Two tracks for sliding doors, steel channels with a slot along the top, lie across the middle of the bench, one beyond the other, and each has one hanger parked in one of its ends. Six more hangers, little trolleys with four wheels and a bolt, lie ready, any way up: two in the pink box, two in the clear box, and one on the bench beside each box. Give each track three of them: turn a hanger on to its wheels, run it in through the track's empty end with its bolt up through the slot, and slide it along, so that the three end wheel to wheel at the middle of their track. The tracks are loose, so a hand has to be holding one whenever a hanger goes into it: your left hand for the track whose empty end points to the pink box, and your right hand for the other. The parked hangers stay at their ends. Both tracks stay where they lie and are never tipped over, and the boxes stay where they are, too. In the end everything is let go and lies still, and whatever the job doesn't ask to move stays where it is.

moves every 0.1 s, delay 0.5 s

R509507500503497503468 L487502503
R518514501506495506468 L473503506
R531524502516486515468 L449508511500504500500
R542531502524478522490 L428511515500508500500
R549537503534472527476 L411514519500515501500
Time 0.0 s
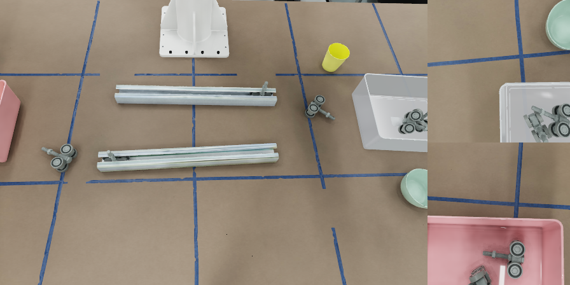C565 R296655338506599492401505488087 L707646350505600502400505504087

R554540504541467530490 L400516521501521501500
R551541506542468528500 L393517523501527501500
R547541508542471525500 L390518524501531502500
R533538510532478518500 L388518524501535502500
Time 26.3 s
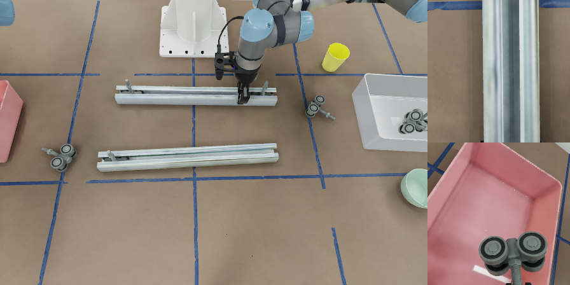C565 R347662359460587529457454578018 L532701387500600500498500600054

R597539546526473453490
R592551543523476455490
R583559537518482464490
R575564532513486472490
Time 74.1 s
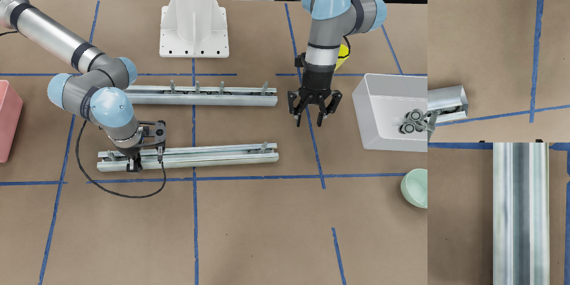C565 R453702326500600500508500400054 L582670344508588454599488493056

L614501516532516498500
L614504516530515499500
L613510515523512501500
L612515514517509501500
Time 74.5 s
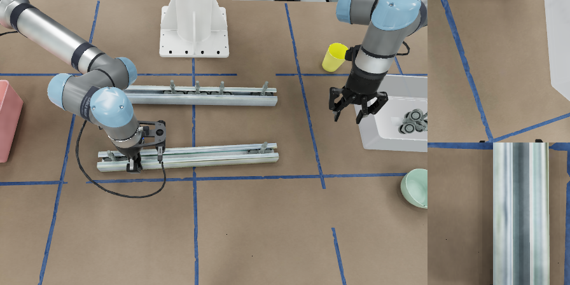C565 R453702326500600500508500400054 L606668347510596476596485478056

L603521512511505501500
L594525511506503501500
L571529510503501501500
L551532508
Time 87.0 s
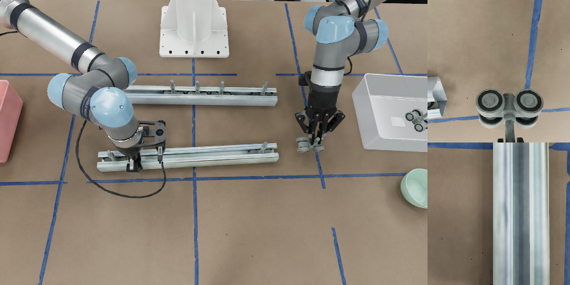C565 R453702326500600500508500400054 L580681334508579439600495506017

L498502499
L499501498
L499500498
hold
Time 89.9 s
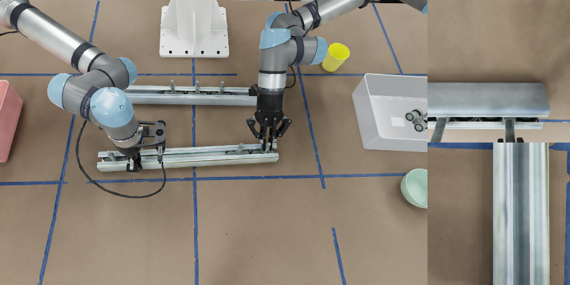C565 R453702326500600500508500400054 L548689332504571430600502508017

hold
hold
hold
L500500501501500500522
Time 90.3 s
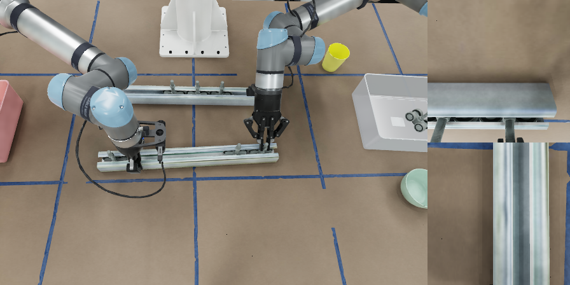C565 R453702326500600500508500400054 L547689332504571430600502508017

L500500501501500500522
L500490510501500500522
L499481520501500500522
L505467526500500500519
L511457530
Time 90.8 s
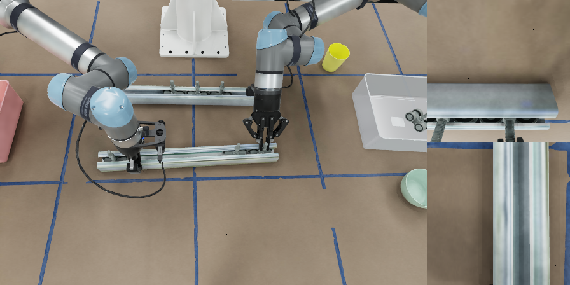C565 R453702326500600500508500400054 L547689332504571430600502508017

L529459527
L546464522
L569473520501497501500
L587480518503493503500
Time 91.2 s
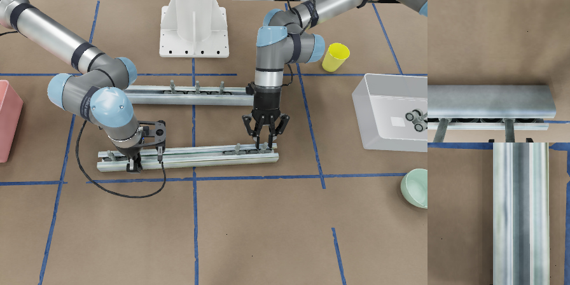C565 R453702326500600500508500400054 L546686335504572431600502508039

L601486517509482508500
L609490518514472512500
L613493519518460515500
L616495520521450517500
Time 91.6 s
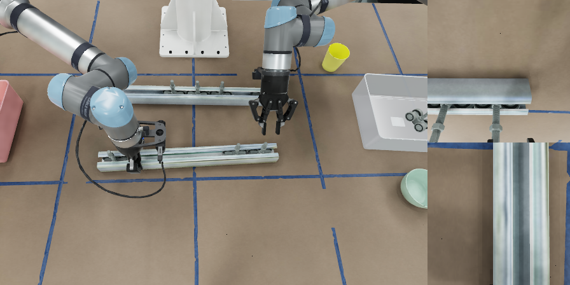C565 R453702326500600500508500400054 L554678341504572431600502508039

L617496521521442515500
L618496522520438513500
L618495523518434509500
L618495523516433505500
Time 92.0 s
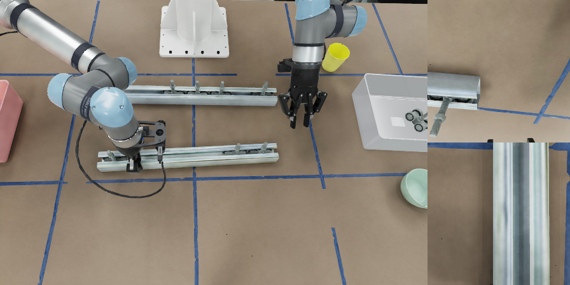C565 R453702326500600500508500400054 L578675345509578438597508524039

L618495523513432500500
L618496523511431495500
L619496523508431490500
L617495522506432485500
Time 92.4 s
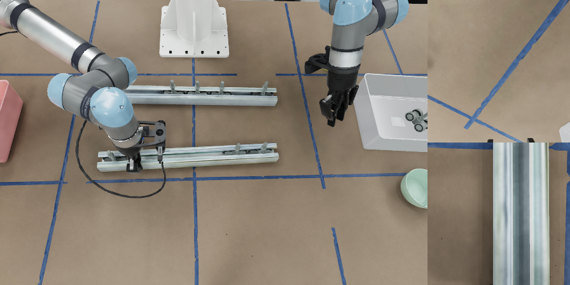C565 R453702326500600500508500400054 L606675350523589461574510567039

L615495522504437482500
L613495521502443480500
L602496519501456483500
L591498518500467486500
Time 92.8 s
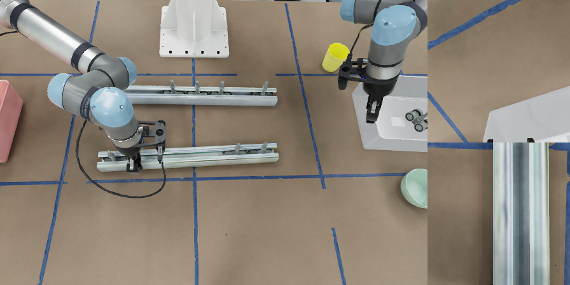C565 R453702326500600500508500400054 L634674355538592489527500596039

L571506515500479491500
L555514514500488494500
L537513510500493496500
L523510506500497498500
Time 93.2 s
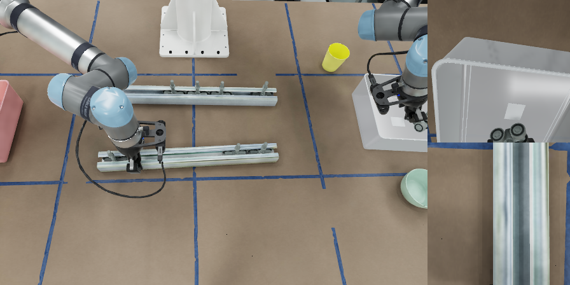C565 R453702326500600500508500400054 L658674359549586512481497598039

L514506503
L508502501
L505501500
L504500500
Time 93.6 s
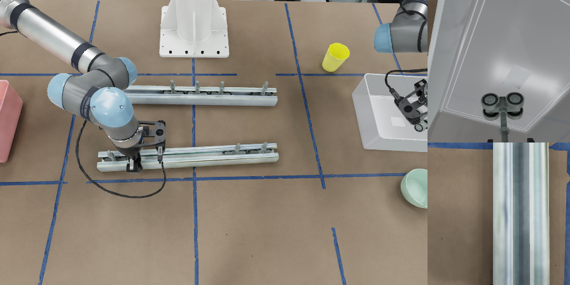C565 R453702326500600500508500400054 L677675364553581524460499591039

L503499500
hold
hold
hold
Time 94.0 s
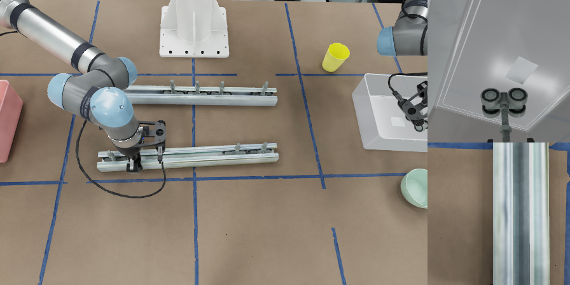C565 R453702326500600500508500400054 L680677364553581525459500591039

hold
hold
hold
L504509502
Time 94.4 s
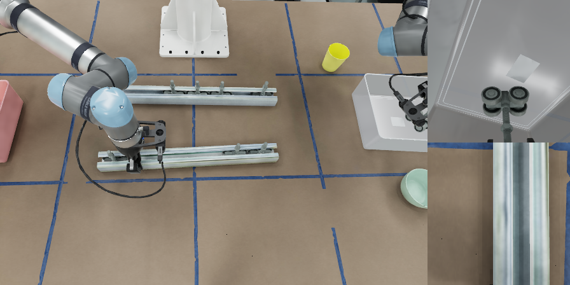C565 R453702326500600500508500400054 L681677364554581525458500591039

L509517505
L514525507
L518531510
L518531509
L518529509
L516526508
L515524508
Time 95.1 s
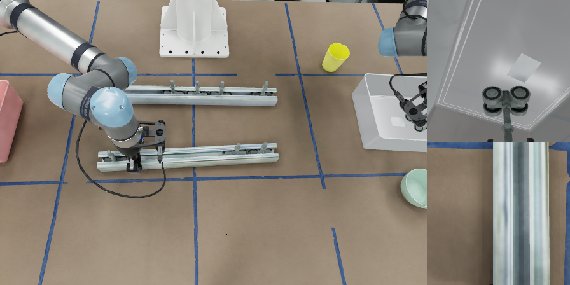C565 R453702326500600500508500400054 L682679365554581524459500591039

L510517506500499500484
L506511504500499500484
L503506503500499500461
L501503502500500500461
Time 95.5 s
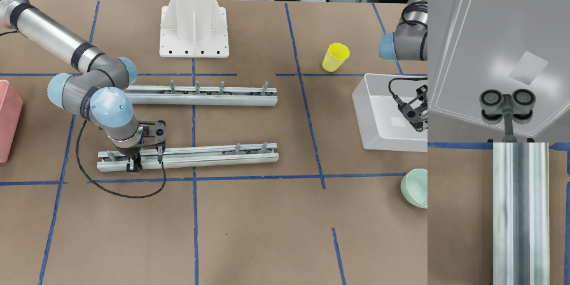C565 R453702326500600500508500400054 L687686367554581524459500591039

L500502501500500500470
L500501501500500500476
L500501501500500500483
L500501501500500500483
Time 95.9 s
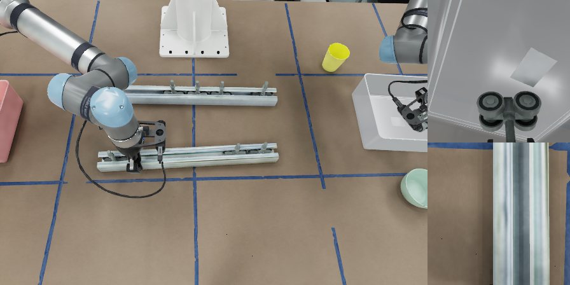C565 R453702326500600500508500400054 L689689368553581524458500591030

L500501501500500500483
hold
L500486501
L500472500
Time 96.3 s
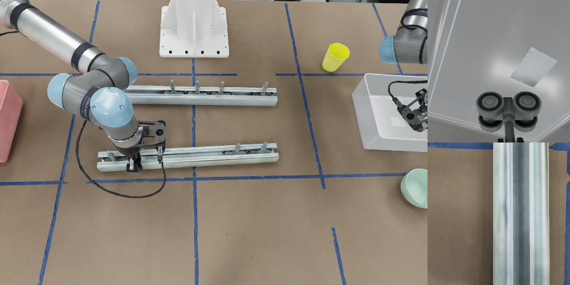C565 R453702326500600500508500400054 L689689368553581524458500591017

L487449497
L476431492
L457421487500498501490
L442416482499495501490
L426421477497488503490
L414427474496481504490
L403440472494473505490
L396451470494468506490
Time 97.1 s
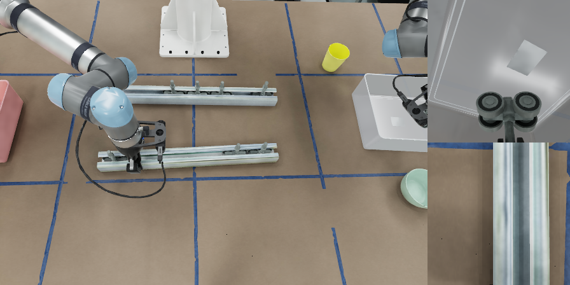C565 R453702326500600500508500400054 L686677367553581525458500591017

L390465468495464506490
L386475467496461505490
L384485466497460504490
L383492465499459503490
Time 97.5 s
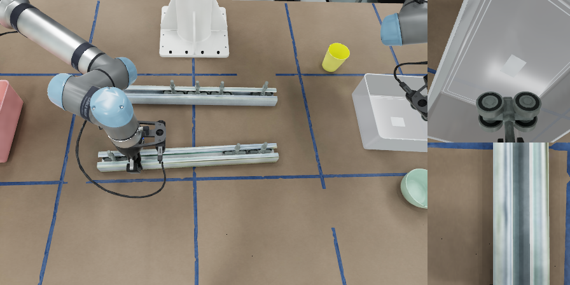C565 R453702326500600500508500400054 L668659362549583529448501586017

L383503466501459502490
L383513466502459502490
L387530468504459500490
L392543469506459499490
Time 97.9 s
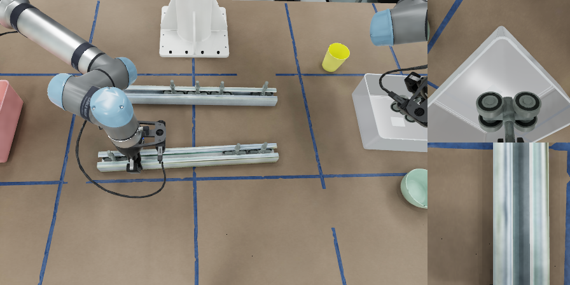C565 R453702326500600500508500400054 L642651354535586538425501566017

L401560472507461498490
L409573474508463498490
L418579478508470498490
L425582481507476498490
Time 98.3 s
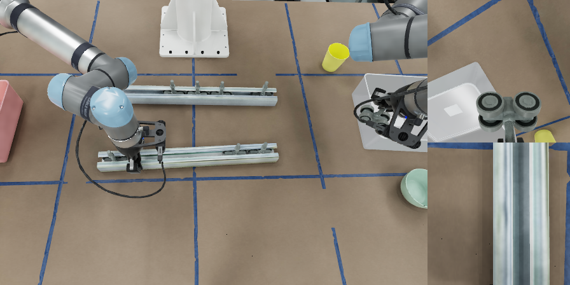C565 R453702326500600500508500400054 L614653346518586547407499537017

L439571487505485499490
L451560491503491499490
L467541495502495500490
L479525498
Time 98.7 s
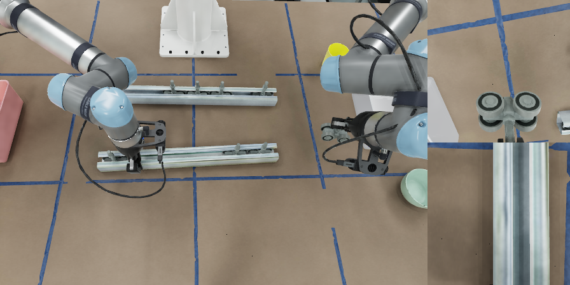C565 R453702326500600500508500400054 L591667339503583555400500506017

L488514499
L493507500
L495503500
L496501500
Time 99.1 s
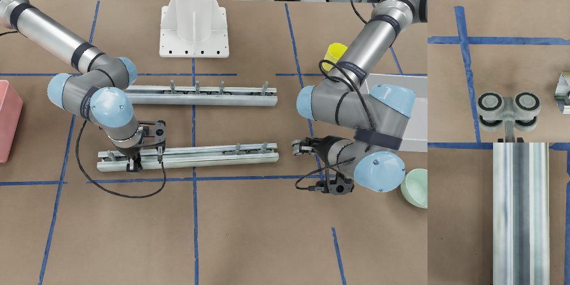C565 R453702326500600500508500400054 L577684336497581558400501493017

L497500500
hold
hold
hold
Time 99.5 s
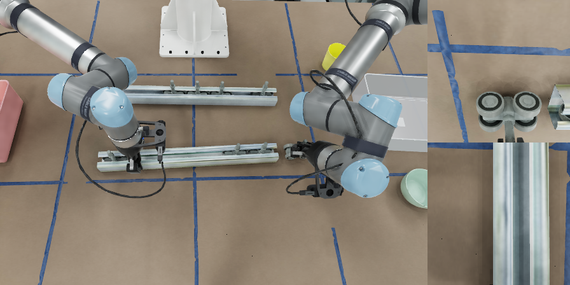C565 R453702326500600500508500400054 L575687336496581559400501492017

hold
hold
L495502501499501500490
L489505501
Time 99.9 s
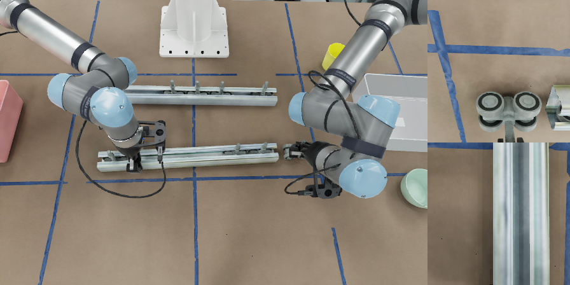C565 R453702326500600500508500400054 L574687336496581559400500492017

L482506500
L478506500
L475504499
L474503499
L470502498
L465501497
L461501497
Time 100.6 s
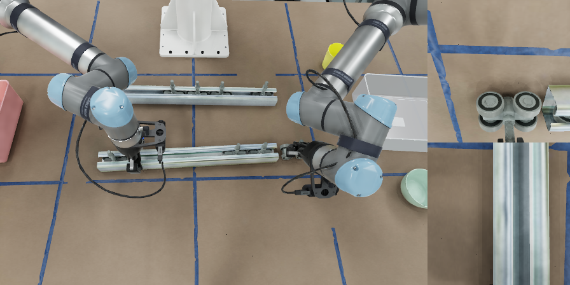C565 R453702326500600500508500400054 L571688336496581558400500493017

L457500496
L451500496
L446500495
L439500495
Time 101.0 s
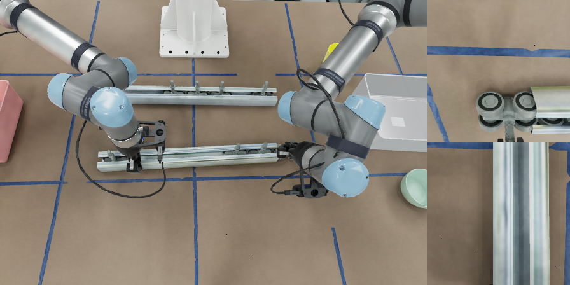C565 R453702326500600500508500400054 L565689336496581558400501493017

L433500495
L429500495
L427500494
L428500494
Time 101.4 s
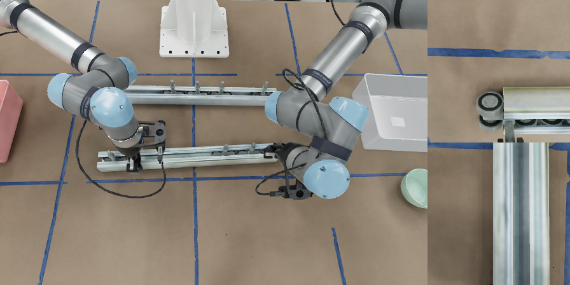C565 R453702326500600500508500400054 L554689335496581558400501493017

L429500494
L436500495
L441500496
L451500497
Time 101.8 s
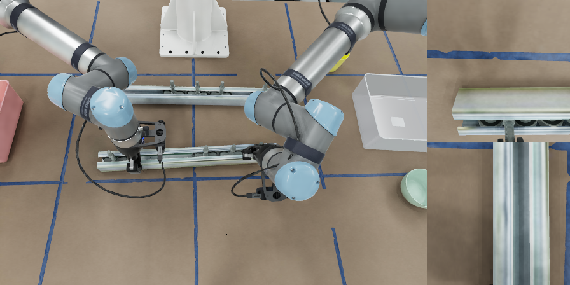C565 R453702326500600500508500400054 L538689334496581558400501493017

L459500498
L469500498
L477500498
L485500499
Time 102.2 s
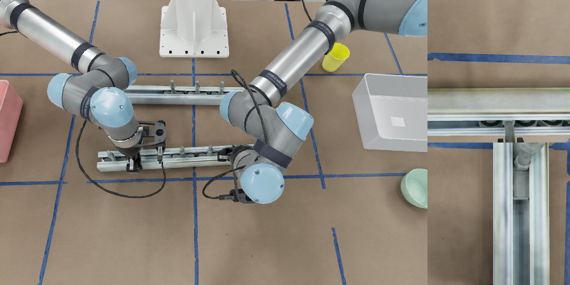C565 R453702326500600500507500400054 L522689332496581558400501493017

L491500499
L495500500
L498500500
hold
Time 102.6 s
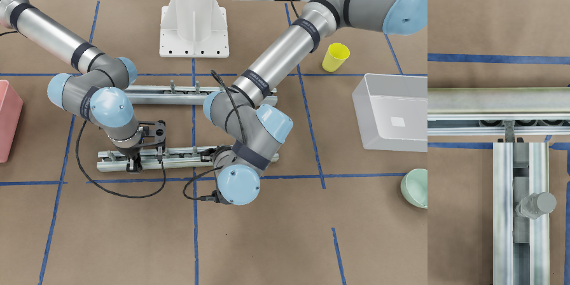C565 R453702326500600500508500400054 L513689332496581558400501493017

hold
hold
R500499500500500500529 L499500500500501499522
R500498500500500500529 L499500500500501499522
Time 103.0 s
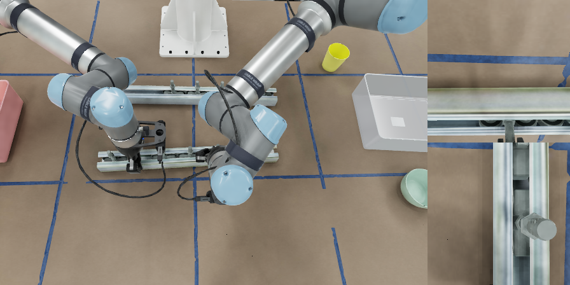C565 R453702326500600500508500400054 L511689332496581558400501493017

R500487500500500500529 L500489492500500499522
R500475500500500500529 L501478484500500499522
R500453499500500500528 L502458478500500500519
R499436500500500501515 L504440473
R498424500 L504438478
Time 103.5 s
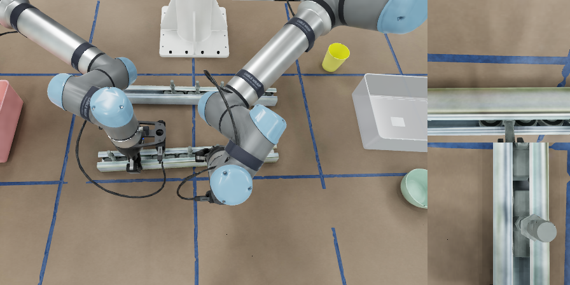C565 R453702326500600500508500400054 L511689332497581558400501493017

R498418501 L503440485
R498427501 L502456491
R498439501 L502471495
R498459501 L502484497
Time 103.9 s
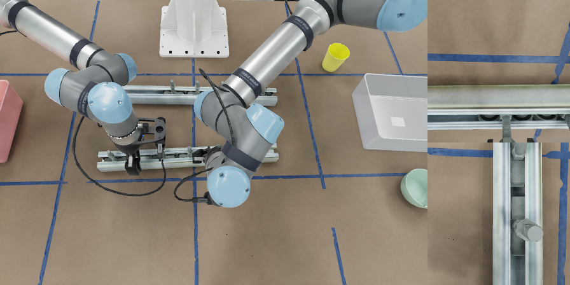C565 R454694326501600500508500400083 L510683329497581559400501494039

R498475501 L502491497
R499487501 L502496498
R499494501 L501500498
R499498500 L501502499
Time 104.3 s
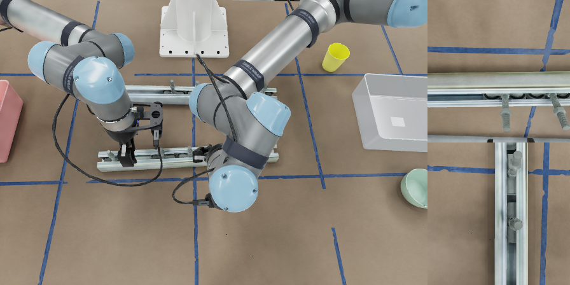C565 R454675326500600500508500400083 L511670325497581559400501494039

L501504500
R500502500 L501504500
R500503500 L501504501
R500503500 L501503501
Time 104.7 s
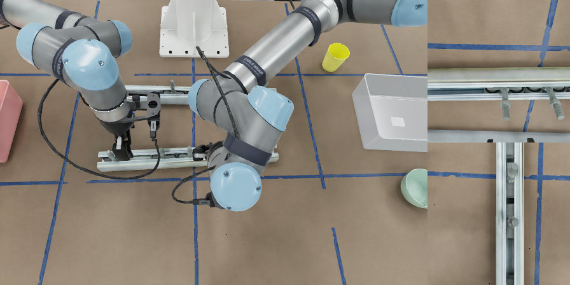C565 R453669326500600500508500400083 L511667325497581558400501494039

R500503500 L501502501
R500502500 L500502502
hold
hold
